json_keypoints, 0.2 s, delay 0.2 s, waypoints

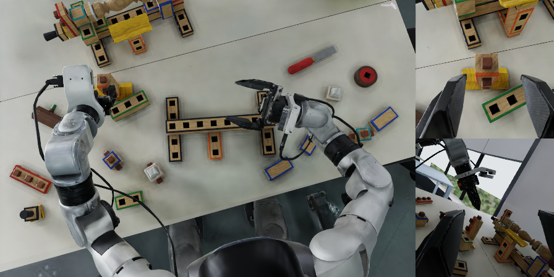R 311 -61 189, 30 90 31, 77 -42 47, 64. L 419 202 138, 71 -16 -69, -19 -98 4, 50. Camera 146 32 834, 16 -4 -99, -22 -98 0
{"right": {"points": [274.3, -168.9, 151.8, 278.5, -43.0, 168.7, 343.2, -78.2, 208.3]}, "left": {"points": [334.6, 221.2, 220.3, 412.8, 167.2, 139.1, 426.0, 235.9, 136.3]}}

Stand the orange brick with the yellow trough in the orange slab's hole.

{"right": {"points": [274.8, -168.8, 150.9, 278.3, -43.0, 168.7, 343.3, -78.4, 208.2]}, "left": {"points": [337.2, 220.8, 204.0, 415.5, 171.4, 120.0, 427.1, 240.9, 119.4]}}
